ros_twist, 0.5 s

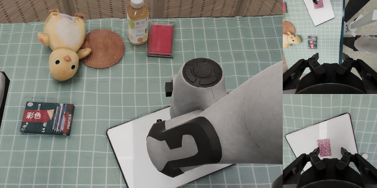R 446 -122 51, 5 0 -100, 6 -100 0, 78. L 327 255 310, 0 -1 -100, -100 -1 0, 85. Camera 103 -13 867, 50 0 -87, -1 -100 0

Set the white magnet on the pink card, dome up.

right_twist: {linear: {x: -0.012, y: -0.086, z: 0.001}, angular: {x: 0.00, y: 0.02, z: -0.71}}
right_gripper: {position: 0.056}
left_twist: {linear: {x: 0.000, y: 0.000, z: 0.000}, angular: {x: 0.00, y: 0.00, z: 0.00}}
left_gripper: {position: 0.085}
